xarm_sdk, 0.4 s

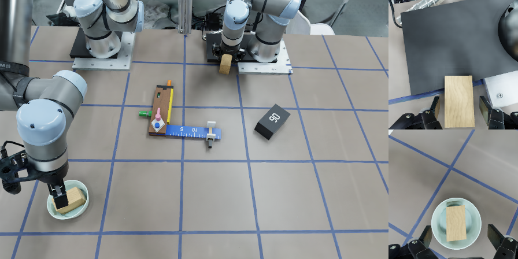R 696 -349 131, 16 -28 -95, -86 -51 1, 87. L 94 186 57, -33 7 -94, 21 98 0, 64. Camera 891 -2 803, -51 5 -86, 1 100 5
right.set_servo_cartesian([695.6, -348.9, 131.1, 179.7, -18.6, -59.5])
right.set_gripper_position(845)
left.set_servo_cartesian([94.5, 185.9, 57.3, 180.0, -19.8, 167.9])
left.set_gripper_position(620)

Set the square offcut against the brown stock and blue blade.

right.set_gripper_position(850)
left.set_servo_cartesian([93.0, 185.8, 52.0, 180.1, -19.7, 167.9])
left.set_gripper_position(625)
